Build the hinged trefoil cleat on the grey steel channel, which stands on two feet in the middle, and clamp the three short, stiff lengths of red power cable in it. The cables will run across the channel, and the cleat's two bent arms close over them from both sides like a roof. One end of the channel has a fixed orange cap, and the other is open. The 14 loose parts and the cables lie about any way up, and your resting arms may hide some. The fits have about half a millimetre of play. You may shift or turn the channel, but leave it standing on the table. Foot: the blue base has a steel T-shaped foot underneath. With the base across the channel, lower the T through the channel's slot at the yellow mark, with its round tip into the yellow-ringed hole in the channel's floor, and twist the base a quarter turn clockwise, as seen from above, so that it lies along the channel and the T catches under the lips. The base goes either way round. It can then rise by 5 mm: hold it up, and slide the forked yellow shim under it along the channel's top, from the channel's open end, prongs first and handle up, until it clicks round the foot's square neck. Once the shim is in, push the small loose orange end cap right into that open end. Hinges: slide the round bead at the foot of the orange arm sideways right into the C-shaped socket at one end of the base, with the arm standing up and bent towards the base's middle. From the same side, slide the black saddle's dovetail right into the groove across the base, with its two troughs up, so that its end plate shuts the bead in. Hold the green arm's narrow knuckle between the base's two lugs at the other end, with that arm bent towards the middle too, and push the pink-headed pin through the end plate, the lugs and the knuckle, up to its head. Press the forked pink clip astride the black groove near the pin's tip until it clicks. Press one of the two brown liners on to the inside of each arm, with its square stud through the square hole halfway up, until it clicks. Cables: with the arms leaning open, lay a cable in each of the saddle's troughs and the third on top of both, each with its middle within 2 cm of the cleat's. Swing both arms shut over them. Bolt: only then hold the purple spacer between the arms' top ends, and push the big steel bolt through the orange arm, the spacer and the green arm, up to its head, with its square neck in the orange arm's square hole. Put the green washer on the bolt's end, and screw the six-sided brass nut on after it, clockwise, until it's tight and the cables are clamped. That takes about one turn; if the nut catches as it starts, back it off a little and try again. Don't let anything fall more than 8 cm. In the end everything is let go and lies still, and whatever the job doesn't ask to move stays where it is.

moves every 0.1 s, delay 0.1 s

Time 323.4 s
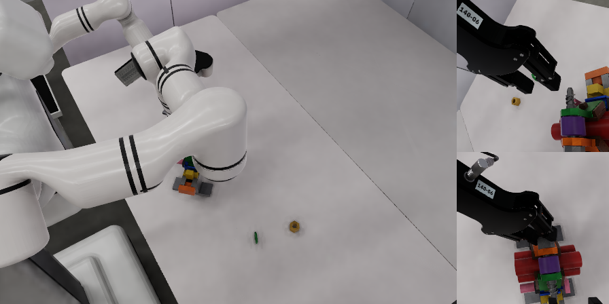C554 R483682389509597521590501456036e498593325 L483691411553566447431570518022e389646439

R520513473498519500500
R520514473499518500500
R520515473499519500500
R519516473499519500500
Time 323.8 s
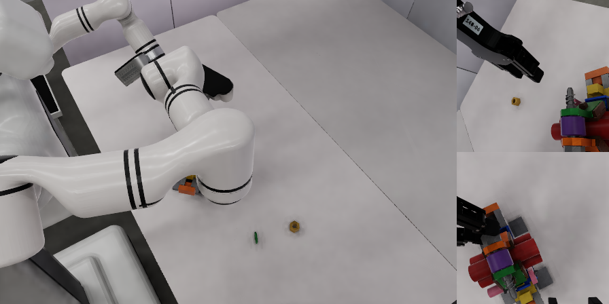C554 R491687379514598516574501433036e499596318 L483691411553566447431570518022e389646439

R519518473499518499500e501516481
R519519473499518499500e500517481
R517521473500519500500
R517521473500519500500
